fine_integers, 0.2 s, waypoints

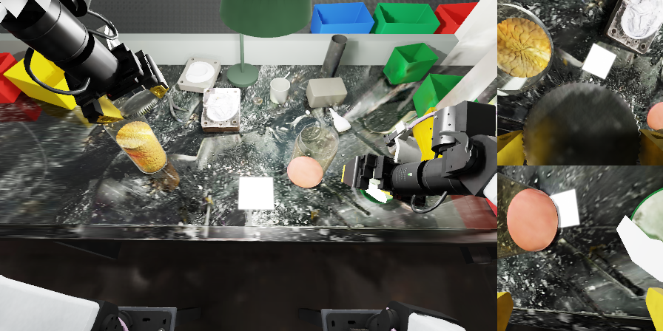R 274 -251 103, 35 28 -89, -10 -94 -34, 94. L 353 196 256, 27 -13 -96, 43 -87 24, 73. Camera 56 -4 559, 49 1 -87, 1 -100 -1
27393,-25147,10312,-27682,2326,-4837,9361,35318,19621,25580,28475,7051,3422,7315

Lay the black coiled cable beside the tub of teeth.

28252,-28221,8723,-29221,2667,-3735,9416,36980,23671,25451,29782,7212,6124,3230
